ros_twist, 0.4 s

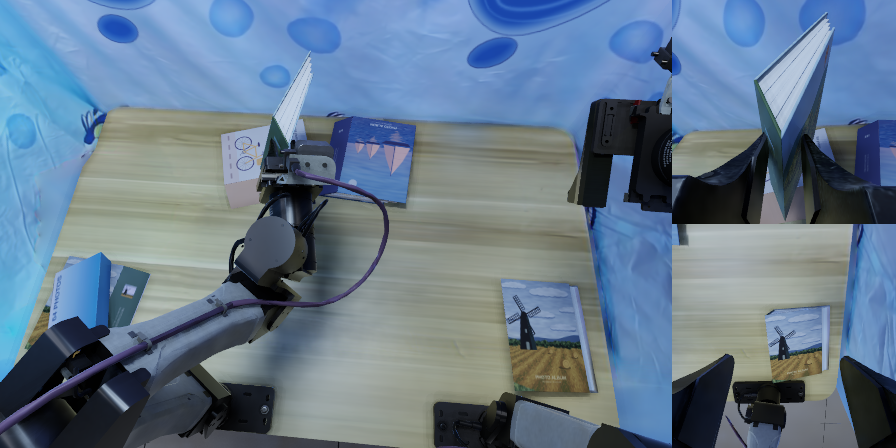R 270 -280 308, 47 -2 -88, -3 -100 1, 87. L 368 125 218, 98 15 14, 19 -93 -32, 26. Camera 53 0 723, 36 7 -93, 8 -100 -4

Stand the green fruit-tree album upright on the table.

right_twist: {linear: {x: 0.000, y: 0.000, z: 0.000}, angular: {x: 0.00, y: 0.00, z: 0.00}}
right_gripper: {position: 0.087}
left_twist: {linear: {x: -0.043, y: 0.242, z: -0.024}, angular: {x: -0.15, y: 0.04, z: -0.17}}
left_gripper: {position: 0.000}
